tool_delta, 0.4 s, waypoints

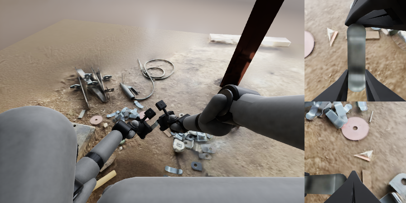R 47 677 511, -43 71 56, 79 1 61, 0. L -10 686 460, 52 75 41, 62 0 -78, 23. Base. Camera 790, 1 72 70, 100 -1 0

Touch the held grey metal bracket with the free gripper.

R498493500500500500500 L501500499500500500477 B500500500
